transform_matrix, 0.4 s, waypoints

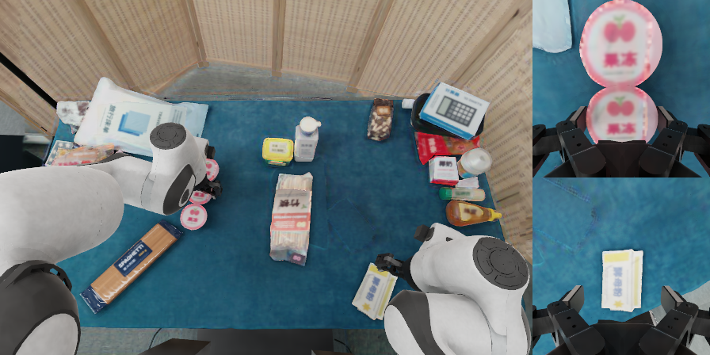R 301 -316 137, 0 0 -100, -41 -91 0, 85. L 507 203 39, -3 1 -100, -12 -99 -1, 74. Camera 243 -10 879, 36 3 -93, 7 -100 0
right matrix: 0.912 -0.410 -0.005 0.301 -0.410 -0.912 -0.002 -0.316 -0.003 0.004 -1.000 0.137; gripper: 0.085
left matrix: 0.993 -0.115 -0.025 0.507 -0.115 -0.993 0.010 0.203 -0.026 -0.007 -1.000 0.039; gripper: 0.074

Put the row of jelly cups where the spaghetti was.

right matrix: 0.912 -0.411 -0.002 0.301 -0.411 -0.912 0.003 -0.316 -0.003 -0.002 -1.000 0.137
left matrix: 0.992 -0.125 0.003 0.521 -0.125 -0.992 -0.001 0.202 0.003 0.001 -1.000 0.031; gripper: 0.034
